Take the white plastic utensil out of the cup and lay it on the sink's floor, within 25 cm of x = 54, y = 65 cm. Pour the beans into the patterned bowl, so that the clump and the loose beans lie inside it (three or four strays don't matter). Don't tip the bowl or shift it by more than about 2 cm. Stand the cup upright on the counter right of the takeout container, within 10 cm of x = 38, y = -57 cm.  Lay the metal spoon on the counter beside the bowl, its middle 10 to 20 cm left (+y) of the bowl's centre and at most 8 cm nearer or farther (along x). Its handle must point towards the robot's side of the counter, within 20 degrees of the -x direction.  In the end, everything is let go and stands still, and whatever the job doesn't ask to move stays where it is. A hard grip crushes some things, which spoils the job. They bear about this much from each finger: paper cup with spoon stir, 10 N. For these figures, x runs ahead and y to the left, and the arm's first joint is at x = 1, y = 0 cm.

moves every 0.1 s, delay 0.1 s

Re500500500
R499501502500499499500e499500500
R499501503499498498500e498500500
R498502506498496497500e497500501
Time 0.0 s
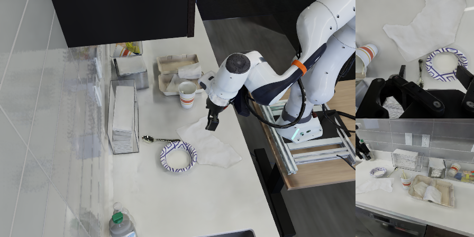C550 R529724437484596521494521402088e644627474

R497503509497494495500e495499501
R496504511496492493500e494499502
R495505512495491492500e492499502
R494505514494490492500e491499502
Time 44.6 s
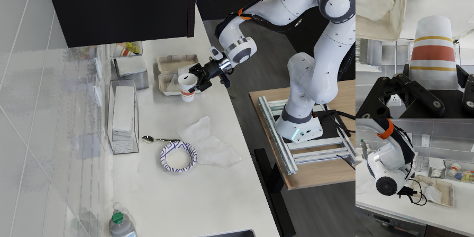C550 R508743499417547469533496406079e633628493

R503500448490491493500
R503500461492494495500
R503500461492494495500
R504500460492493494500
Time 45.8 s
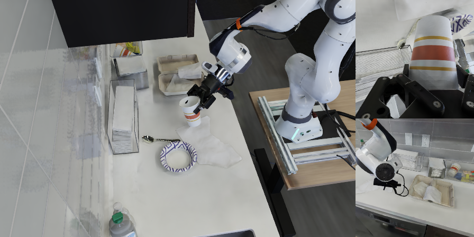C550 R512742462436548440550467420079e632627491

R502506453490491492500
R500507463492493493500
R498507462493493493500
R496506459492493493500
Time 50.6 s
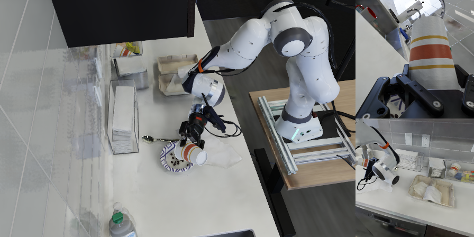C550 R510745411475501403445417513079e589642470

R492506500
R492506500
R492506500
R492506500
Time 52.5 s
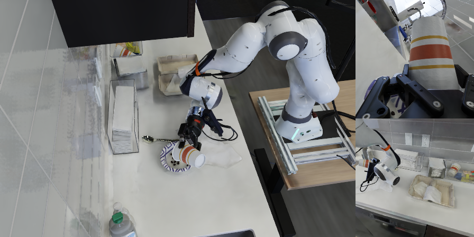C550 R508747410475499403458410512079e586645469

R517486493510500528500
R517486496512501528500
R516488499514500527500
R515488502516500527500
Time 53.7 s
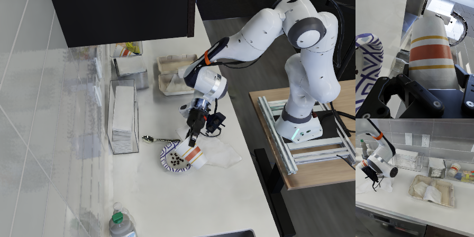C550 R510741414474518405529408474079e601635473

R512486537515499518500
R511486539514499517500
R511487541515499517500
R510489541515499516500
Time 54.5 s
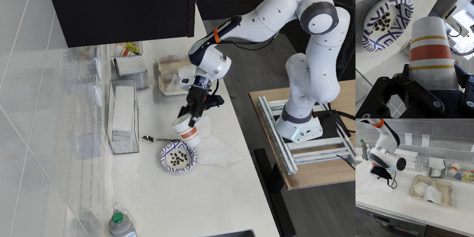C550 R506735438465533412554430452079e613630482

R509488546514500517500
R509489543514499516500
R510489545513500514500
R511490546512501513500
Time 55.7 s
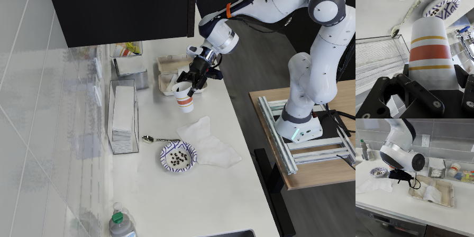C550 R505731477449543426561458433079e625628490

R514498535506503504500
R513496536506503504500
R512496538506503505500
R512496543506503505500
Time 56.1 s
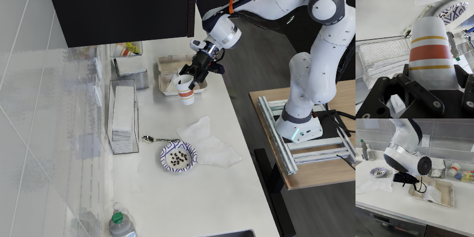C550 R506731489444544430558461429079e626628492

R511496536506502504500
R510496537506502504500
R510496538505502504500
R509497543506502504500
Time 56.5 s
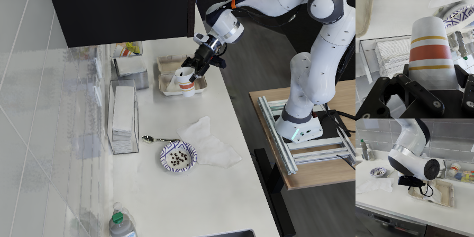C550 R507730501439546435554464424079e627628493

R509498535505501503500
R509499536505501503500
R508501538505501503500
R508502543506502503500
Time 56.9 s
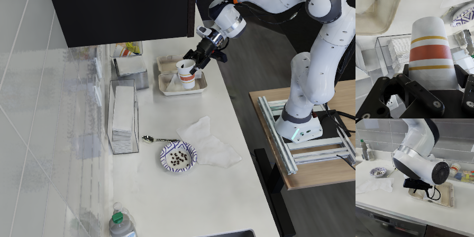C550 R508729513435546440550467420079e627628494

R508502535505500503500
R508502537506500502500
R508502539506501502500
R508501544506502502500
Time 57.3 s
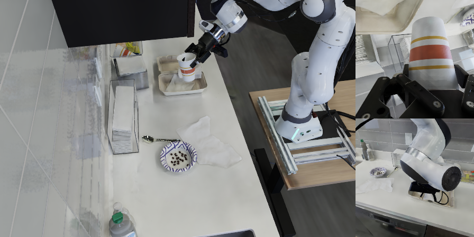C550 R509729525431547444547470417079e624629495

R507501535505501502500
R508501537505501503500
R508502539506501503500
R508502545506502503500
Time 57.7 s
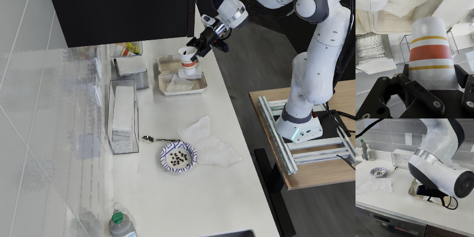C550 R510729537429548449543473414079e621630496

R506501536505501503500
R506501538505502503500
R505501540505503503500
R506501546506504504500
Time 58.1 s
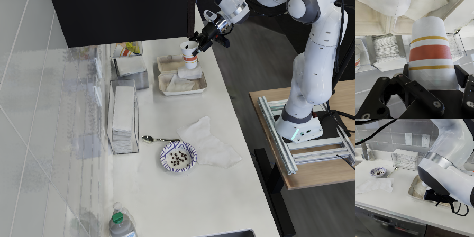C550 R512730549427550453540476412079e616631497

R505500537505503504500
R507501539505503504500
R507501541505503504500
R508501546506504504500e484509512
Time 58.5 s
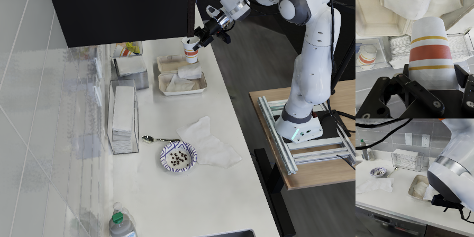C550 R514730560424550458536478409079e611633499

R507501538506503503500e488507511
R507501539506503503500
R507500540506503504500
R507500545506503504500
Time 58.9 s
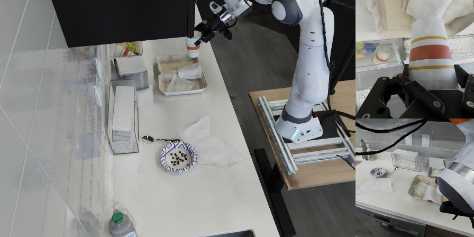C550 R517731572421550464531482407079e607635502

R506500537505502504500
R506501539506503503500
R506501541506503503500
R507500546507504504500
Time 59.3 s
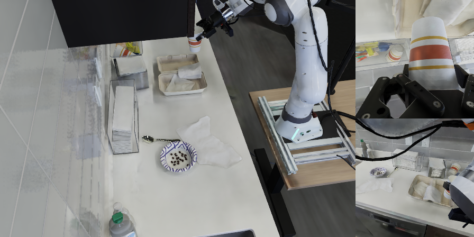C550 R519732584419550469527484405079e603638506

R506499538506503503500
R506503539506502503500
R506506541506502503500
R506508544506503503500
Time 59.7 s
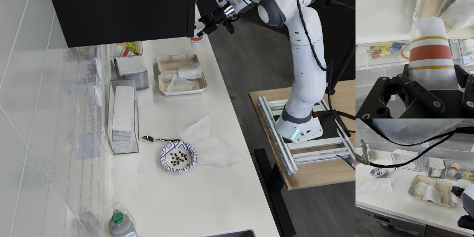C550 R522734595417549474522487403079e598642510

R507516545506502503500
R507522543506501503500
R505524538505501502500
R503529531505500502500
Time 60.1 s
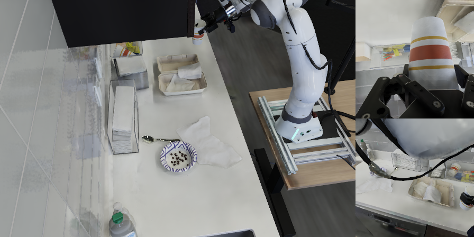C550 R525740607415549479518489402079e594649517

R501530524505499502500
R499527519505498502500
R499519515505498502500
R499514511505498502500
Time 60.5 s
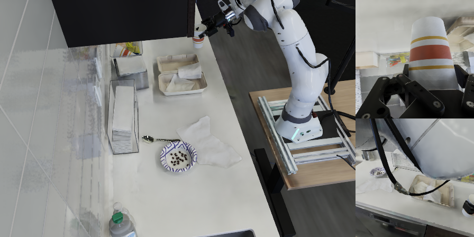C550 R526751612415549479518489402079e590656523

R498509509505498502500
R498507507504498502500
R498505506504499502500e503503507
R499503506504499502500e504502506
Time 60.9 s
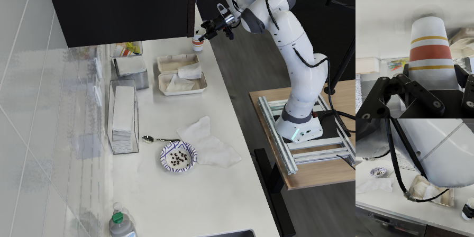C550 R525756613416549479518489402079e589660526

R499502506505499503500
R500502507505499502500
R500503507505499502500
R499501507505499501500
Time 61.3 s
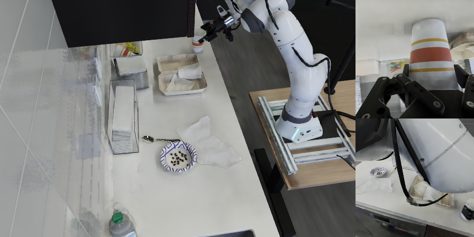C550 R526758613415548478519488402079e589661527

R499499506505499502500
R498496506506500502500
R499494506506500502500
R499493505505500502500
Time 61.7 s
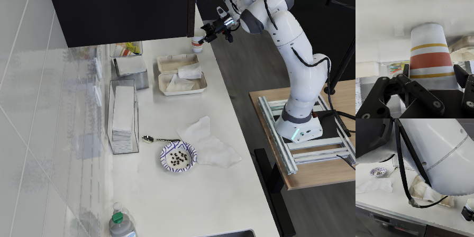C550 R526760613415548478519489402079e588662528

R499493505505500501500
R499493505505500501500
R499493505505500501500
R499493505505500501500
R499493505505500501500
R500494505505500501500
R500495503503500501500
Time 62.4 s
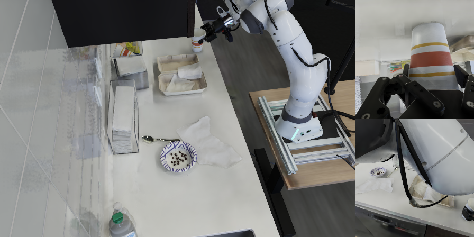C550 R525759614415549479519492402079e588662528

R501495501
R501496501
R501496500
R501496500
R501496500
R501496500
R501496500
R501496500
R501497500
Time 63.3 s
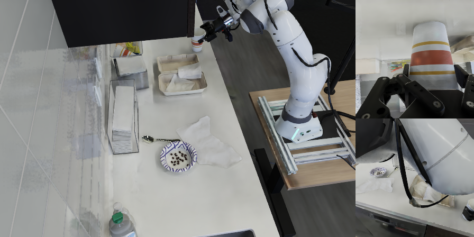C550 R525758615415548479520493402079e589662528

R501498499
hold
R501501498
R501501498
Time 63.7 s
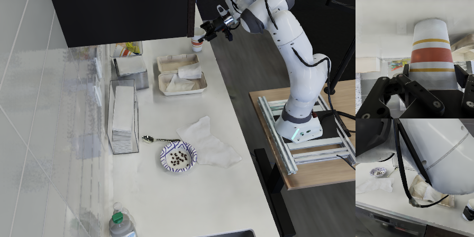C550 R525758615415548480519493402079e589661528

R501501498
R499501498500500506500
R498501497501500511500
R497502496500501516500
R497502495500500519500
R497503496499500520500
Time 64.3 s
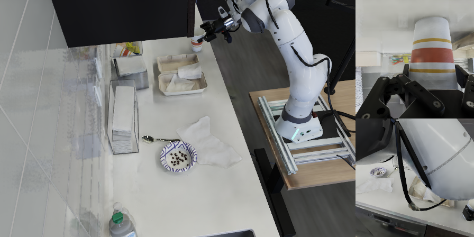C550 R524757615409538482518497402079e590662530

R497504497499499520500
R498505498499499515500
R499505498500499509500
R499501498500498504500
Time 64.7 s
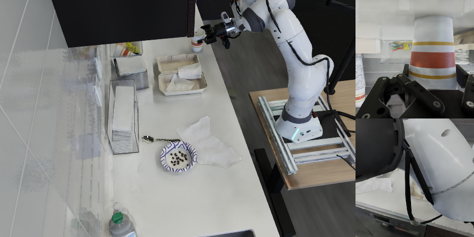C550 R524758614404523483518500402079e592665534

R498496498500498502500
R497491498
R498486498
R498481498
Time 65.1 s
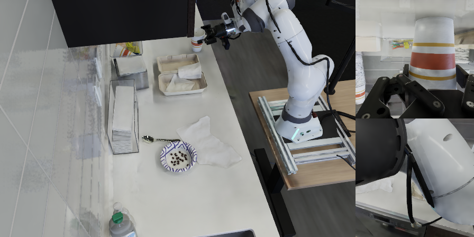C550 R523756615404522483518501402079e592665534

R499478497
R500469495
R502462493497498499500
R503456490497498499500
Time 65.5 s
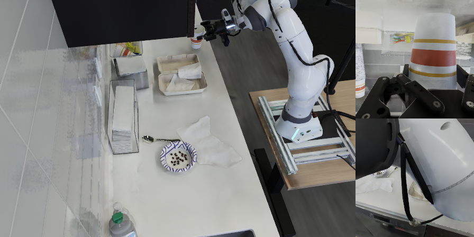C550 R522748616403520484517503402079e594662532

R504454487496498498500
R504468487496498497500
R504483487496498497500
R504497489497498497500
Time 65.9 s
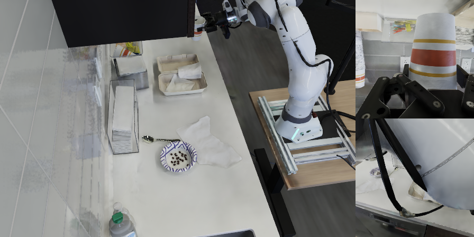C550 R522736616403518483518503402079e596656529

R503506490497498496500
R503508491497498496500
R502507492497498496500
R502506492498498496500
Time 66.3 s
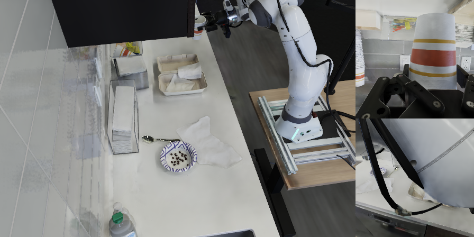C550 R523736615403518483518502402079e597655528

R502505493498498496500
R502505493498498496500
R502505493498498496500
R502505493498498496500
R502505493498498496500
R502504494498498497500
R501502496498499498500
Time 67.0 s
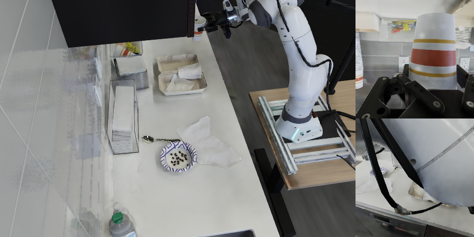C550 R523737613404520482519501402079e596655528

R501501498
hold
hold
hold
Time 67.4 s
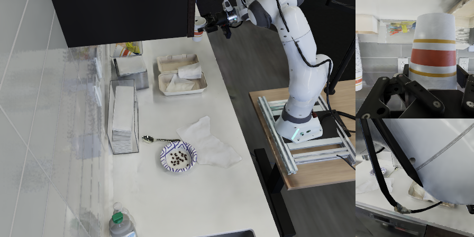C550 R523737613404521481519500402079e596655528

hold
hold
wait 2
R499493490499498499500
R498486480499496499500
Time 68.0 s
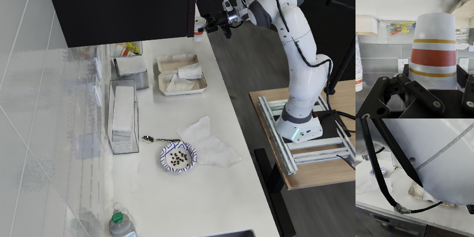C550 R523737613404521481520500402079e596654527

R495480467498494499500
R494476459497493499500
R494475453496493499500
R497481465497495500500
